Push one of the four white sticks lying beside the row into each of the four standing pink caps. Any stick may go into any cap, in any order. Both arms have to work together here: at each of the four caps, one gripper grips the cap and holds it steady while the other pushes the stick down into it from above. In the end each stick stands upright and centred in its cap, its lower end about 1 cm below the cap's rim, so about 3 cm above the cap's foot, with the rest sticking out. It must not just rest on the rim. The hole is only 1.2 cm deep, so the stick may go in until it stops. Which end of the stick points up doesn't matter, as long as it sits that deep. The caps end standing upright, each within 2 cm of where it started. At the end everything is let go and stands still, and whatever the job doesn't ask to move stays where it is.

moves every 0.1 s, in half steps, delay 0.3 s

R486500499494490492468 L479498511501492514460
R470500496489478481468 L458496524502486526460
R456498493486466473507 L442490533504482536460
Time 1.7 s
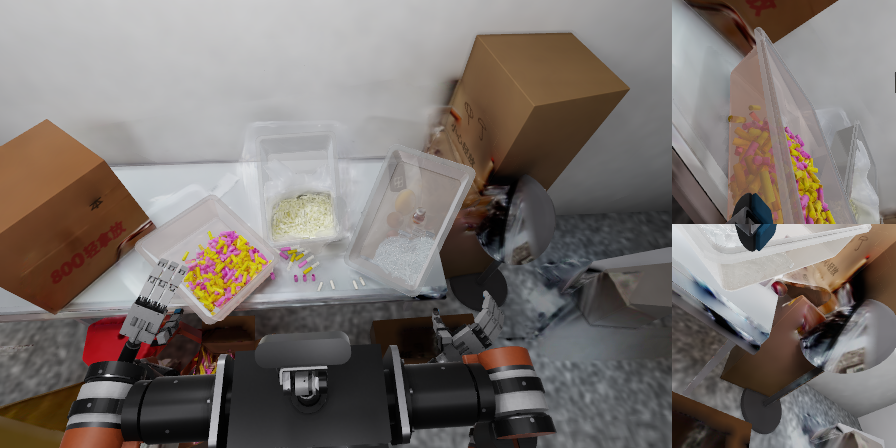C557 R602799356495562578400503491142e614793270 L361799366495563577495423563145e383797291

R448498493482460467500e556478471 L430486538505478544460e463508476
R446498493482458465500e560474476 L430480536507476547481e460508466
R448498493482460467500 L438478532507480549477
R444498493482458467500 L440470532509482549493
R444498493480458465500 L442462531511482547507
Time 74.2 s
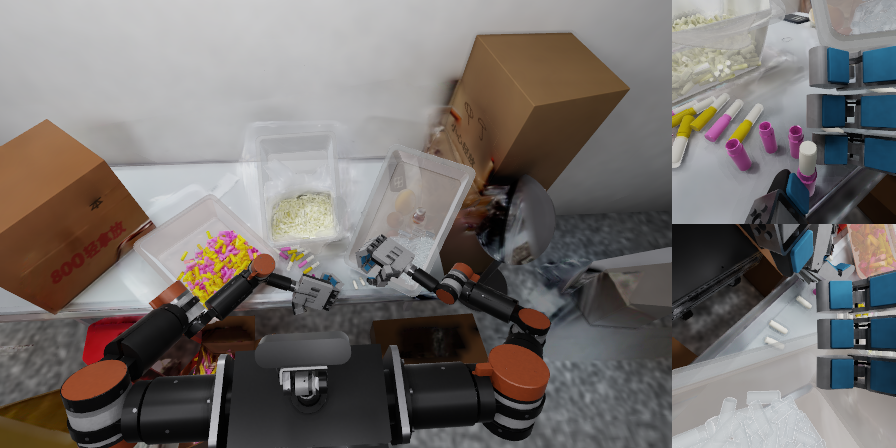C557 R530798390476596485529492405016e644759332 L483829389493562578599496512010e397756333

L406502494502468500500
L417504513502468500500
L424508527502470502500
L436508530502476502500
L444508531502480500500
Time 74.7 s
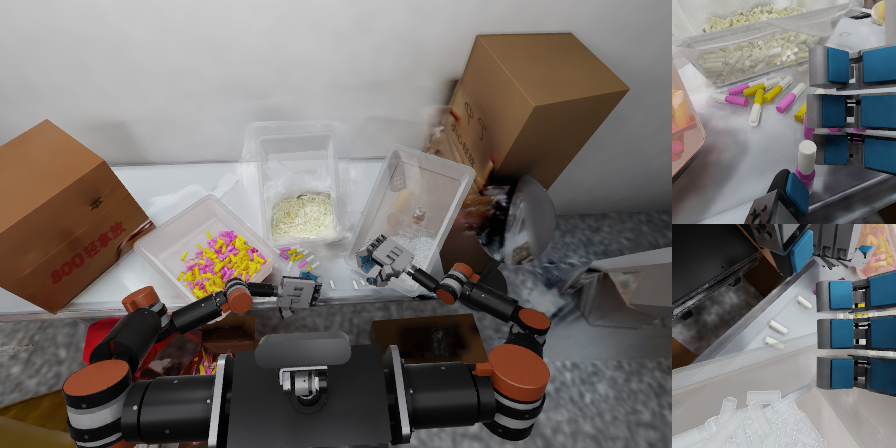C557 R530798390476596485529492405016e644759332 L463827388470562572591496541010e369765330

L462506524500488500500
L477506517500494500500
L485502513
L489502509
L496500506
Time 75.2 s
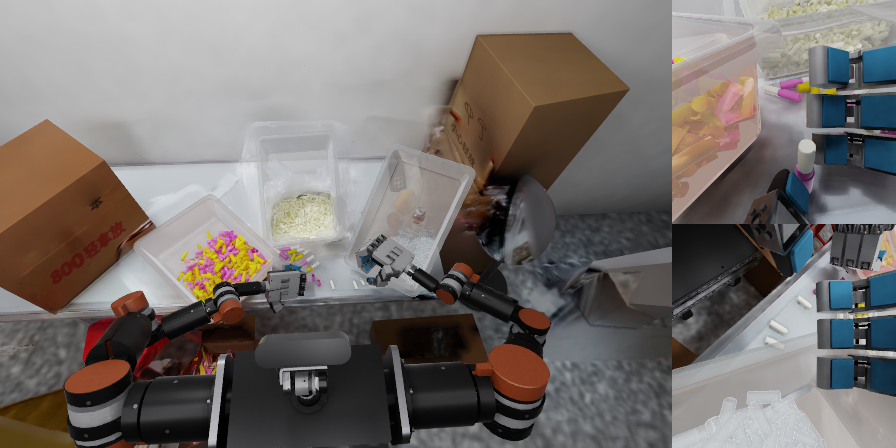C557 R530798390476596485529492405016e644759332 L449829395457562566582496557010e361766327

hold
hold
hold
L498500502
L498500504
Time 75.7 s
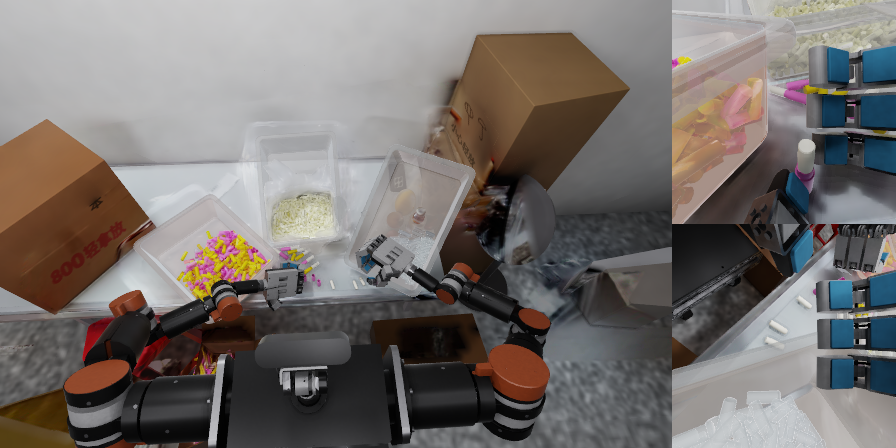C557 R530798390476596485529492405016e644759332 L447829397457562566582496557010e360766327

L498500506
L496500506
L498500504
L498500502
L498500504
L498500504
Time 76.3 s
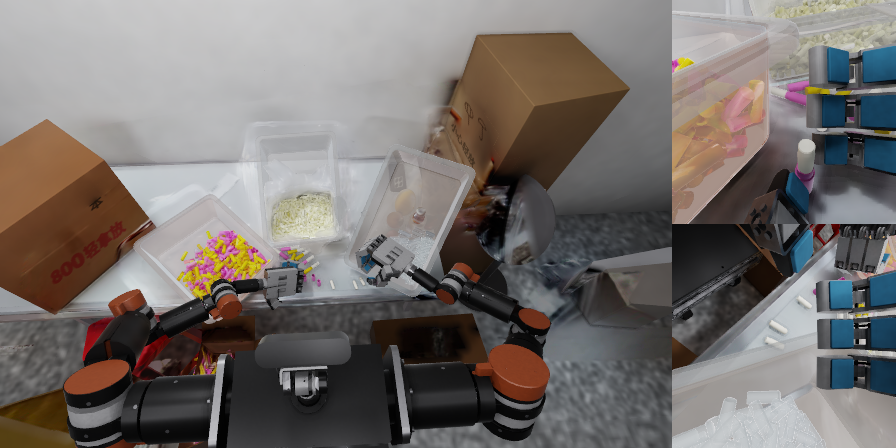C557 R530798390476596485529492405016e644759332 L447829398457562566582496557010e360765328

L498500504
L498500504
L496500504
L496500504
L498500506
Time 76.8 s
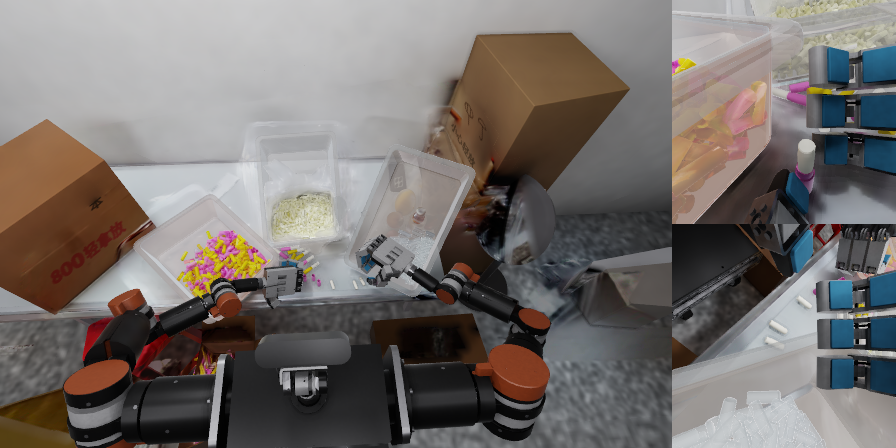C557 R530798390476596485529492405016e644759332 L446829399457562566582496557010e360765328

L498500506
L498500504
hold
L498500502
L498500504
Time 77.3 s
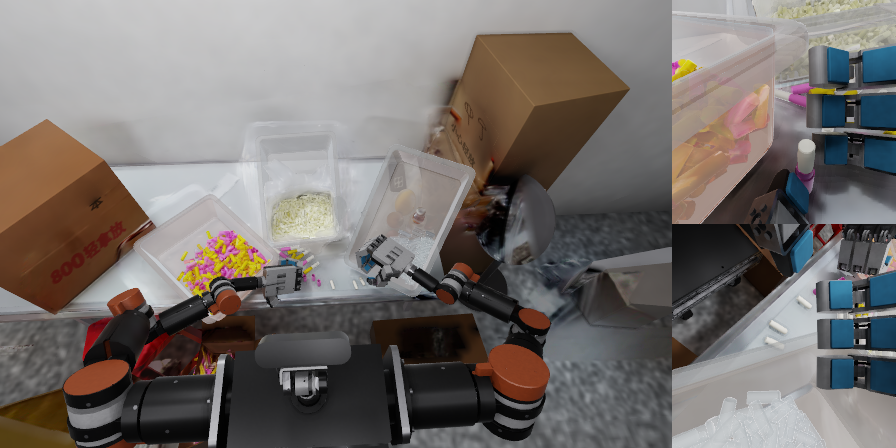C557 R530798390476596485529492405016e644759332 L445829400457562566582496557010e360764329

L498500506
L496500506
L498500504
L498500504
L498500504
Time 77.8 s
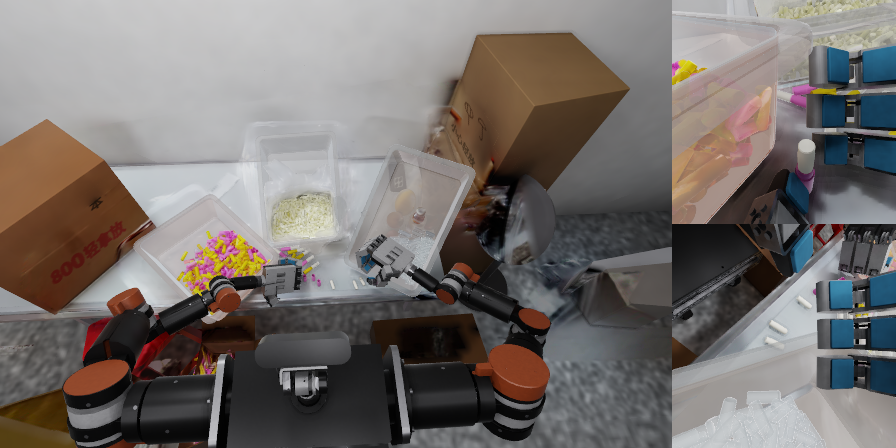C557 R530798390476596485529492405016e644759332 L445830400457562566582496557010e360764329

L498500504
hold
L498500504
L498500504
L498500504
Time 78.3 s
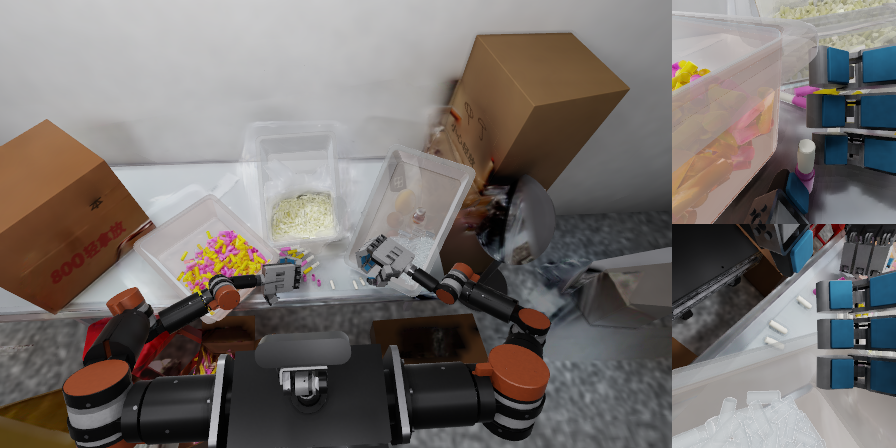C557 R530798390476596485529492405016e644759332 L444830401457562566582496557010e360764329

L498500504
L498500504
L498502504
L496502504
L498500504
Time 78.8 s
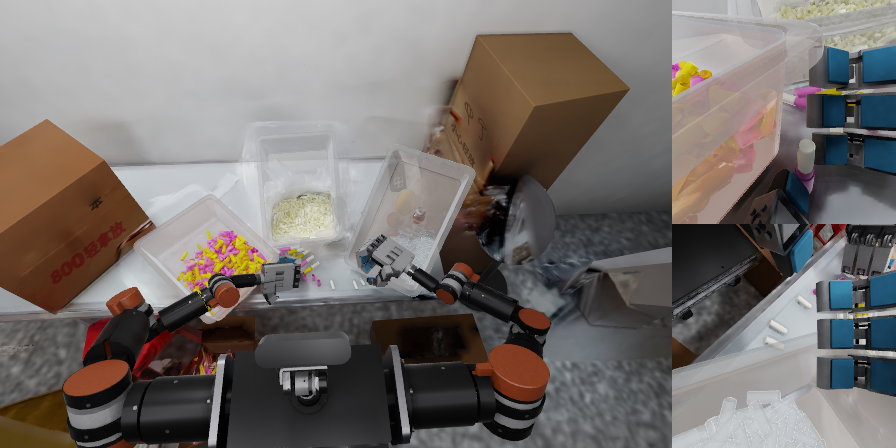C557 R530798390476596485529492405016e644759332 L443830402457562566582496557010e360763329

L498500504
L498502504
hold
hold
L500502500
